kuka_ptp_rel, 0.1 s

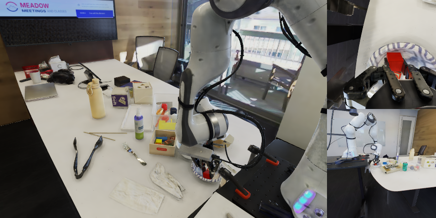R joints 21 45 -10 -142 38 169 53, 323 6 29, -26 -5 -96, 95 18 -27, 30. Camera 12 542 648, 67 -58 -46, -65 -76 2

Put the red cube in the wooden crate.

PTP_REL {A1 0.26, A2 -0.41, A3 -0.29, A4 -0.21, A5 -0.17, A6 -0.29, A7 0.14}
GRIP(0.0)
